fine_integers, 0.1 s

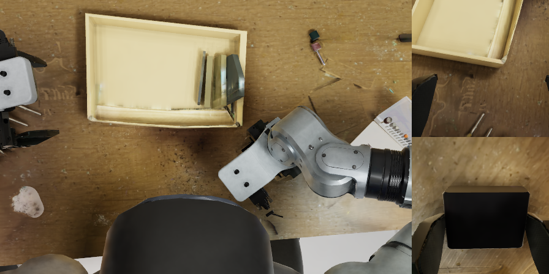R 168 -93 15, -9 11 -99, 79 61 -1, 56. L 224 197 131, 13 -63 -77, -98 -21 1, 81. Camera 126 11 844, 8 -2 -100, 2 -100 2
16783,-9346,1490,-13293,-26983,-862,5561,22372,19687,13147,20282,-16263,7292,8105

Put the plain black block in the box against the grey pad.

16751,-9237,4565,-13821,-26711,-906,4314,22351,19688,13119,20283,-16255,7279,8177
